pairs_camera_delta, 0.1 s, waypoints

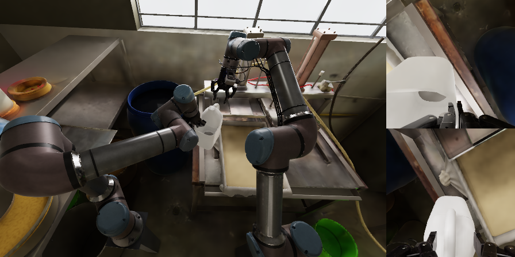R 146 -154 853, -17 84 52, 87 38 -32, 55. L 22 -21 878, 20 37 91, -85 -40 35, 5. Camera 934, 2 -67 -74

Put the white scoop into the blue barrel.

R: position x=+65 y=-17 z=-40 rotation rx=+0.2 ry=+0.1 rz=+0.3 grip=+1 | L: position x=-24 y=-10 z=+3 rotation rx=+0.4 ry=-0.3 rz=+0.1 grip=-5
